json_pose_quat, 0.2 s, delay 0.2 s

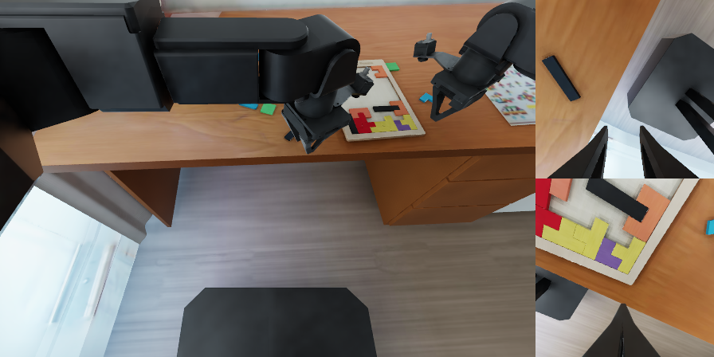R 562 -308 64, -1 0 -100, 54 -84 -1, 0. L 492 -43 67, 0 -1 -100, -88 -48 1, 30. Base. Camera 219 25 409, 50 0 -87, 0 -100 0
{"right": {"position": [0.562, -0.308, 0.064], "rotation": [0.001, -0.959, -0.284, 0.005], "gripper": 0.000}, "left": {"position": [0.492, -0.043, 0.067], "rotation": [0.004, 0.861, -0.509, 0.000], "gripper": 0.030}, "base": [0.000, 0.000, 0.000]}

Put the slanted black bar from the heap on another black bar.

{"right": {"rotation": [0.002, -0.959, -0.284, 0.004]}, "left": {"gripper": 0.028}, "base": [0.020, 0.004, -0.004]}
